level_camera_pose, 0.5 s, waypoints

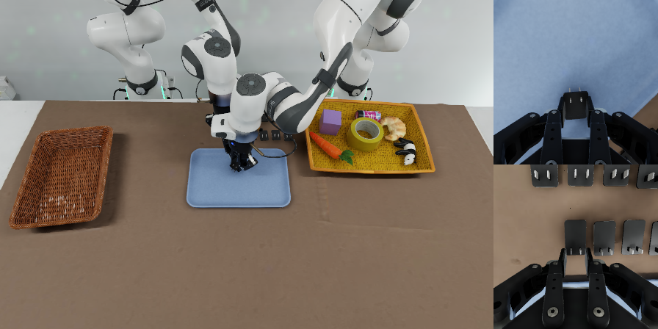R -44 840 730, 4 100 2, 100 -4 1, 28. L -10 849 608, -10 99 4, -68 -9 73, 29. Camera 868, 2 81 58, 100 -2 0
R489710433504600502600496501028 L497712402490599504432491573029

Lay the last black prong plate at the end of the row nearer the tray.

R489698433519598509597483481028 L498712402491599504432491573000
